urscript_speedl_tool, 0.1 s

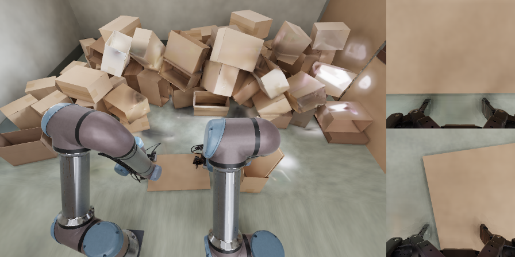R 71 1068 591, -10 99 0, -98 -10 17, 88. L -296 1072 568, 0 100 0, 3 0 -100, 88. Camera 1074, 0 75 66, 100 0 0

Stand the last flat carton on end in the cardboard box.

speedl(in_tool([0.000, -0.001, 0.012, 0.00, 0.00, 0.00]), a=5) # right
rq_move(0) # right
speedl(in_tool([0.000, 0.000, 0.000, 0.00, 0.00, 0.00]), a=5) # left
rq_move(0) # left
